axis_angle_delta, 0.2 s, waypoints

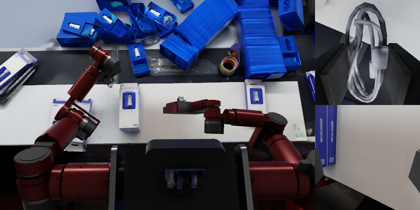R 317 -13 118, 16 47 -87, 9 -88 -46, 78. L 493 305 70, -1 0 -100, -41 91 0, 30. Camera -16 48 1285, 29 1 -96, -1 -100 -1

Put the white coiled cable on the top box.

right position: 0.0 0.1 0.0; rotation: -0.85 -0.52 -0.09 0.3
left position: -1.2 -1.0 1.8; rotation: -0.08 -0.71 -0.70 0.2; gripper: 2.7
